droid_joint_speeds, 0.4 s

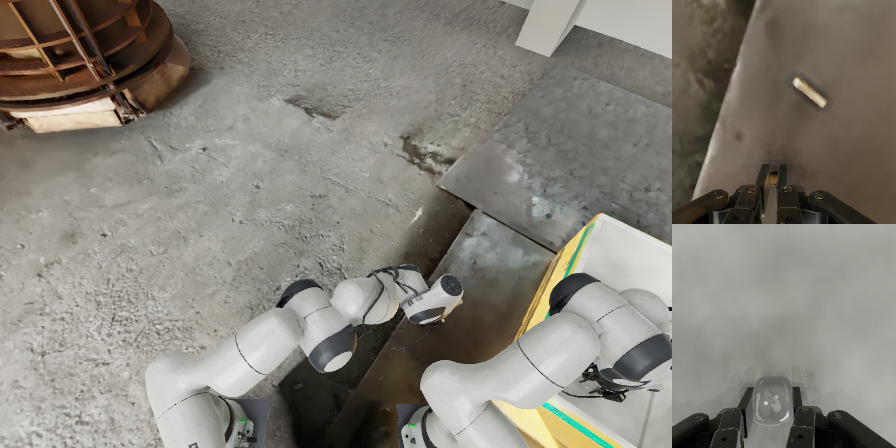R joints -51 42 -21 -117 32 153 -41, 159 -853 72, 0 0 -100, -83 -56 0, 34. L joints -55 66 -8 -71 13 135 -53, 362 -330 43, 3 2 -100, -25 -97 -3, 10. Camera -111 -2 1353, 57 0 -82, 2 -100 2

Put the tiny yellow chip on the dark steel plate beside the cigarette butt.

[0.01, 0.01, -0.01, 0.00, 0.01, 0.00, -0.01, 1.00, 0.01, -0.02, -0.01, -0.01, 0.00, -0.02, 0.00, 0.68]
